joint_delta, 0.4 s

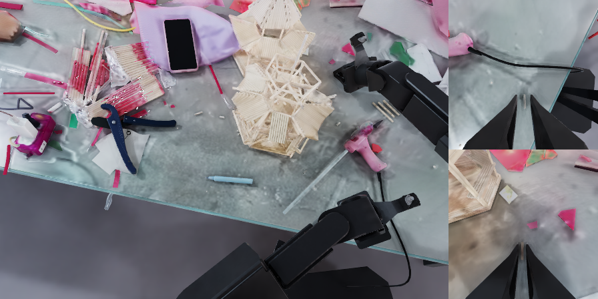R joints -50 0 33 -33 -24 4 34, 686 -50 17, 66 27 -70, 38 -93 0, 12. L joints 20 -27 -57 110 33 -18 -65, 270 -2 17, 12 -52 -85, -98 -22 0, 22. Camera 152 368 699, 42 -9 -90, -10 -99 5

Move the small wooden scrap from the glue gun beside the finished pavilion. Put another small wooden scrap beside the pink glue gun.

R510511496440498486545500 L509488522558542518443501
